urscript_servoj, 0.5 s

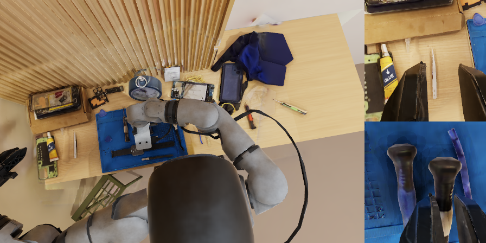R joints -93 9 85 44 -11 -17 63, 219 147 40, -1 16 -99, -2 99 16, 12. L joints 51 87 72 34 -40 40 -77, 176 447 204, 65 -19 -74, -13 -98 15, 20. Camera 105 17 704, 16 -3 -99, -16 -99 0
servoj([-1.6234, 0.1651, 1.4803, 0.7707, -0.1879, -0.2928, 1.0966]) # right
rq_move(217) # right
servoj([0.8910, 1.5247, 1.2574, 0.5888, -0.6982, 0.6958, -1.3519]) # left
rq_move(190) # left

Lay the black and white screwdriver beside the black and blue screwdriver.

servoj([-1.5782, 0.2403, 1.5203, 0.9262, -0.2281, -0.3508, 1.0243]) # right
rq_move(169) # right
rq_move(191) # left
